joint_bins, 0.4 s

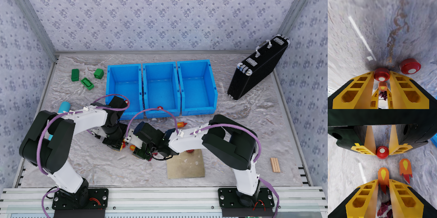R joints 63 112 59 1 -4 -5, 196 107 15, 20 56 -80, 94 -35 -1, 21. L joints -26 95 48 -43 9 -93, 220 175 15, -7 -15 -99, 93 -36 -1, 29. Camera -164 -2 934, 52 0 -86, -1 -100 0

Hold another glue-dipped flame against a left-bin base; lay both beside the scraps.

128 129 129 127 127 128 94 128 129 129 126 129 129 113
